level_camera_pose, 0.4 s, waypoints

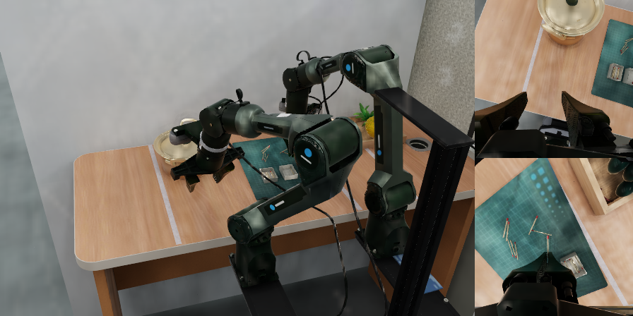R 153 696 1113, -2 100 3, 95 3 -30, 1. L -75 622 869, -20 92 33, 85 0 52, 60. Camera 734, 0 54 84, 100 0 0
R538674528498600503595503470001 L481656467480592533585500552060

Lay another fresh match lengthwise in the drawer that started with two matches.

R545672519498600505600502503000 L481655467480592533585500552060
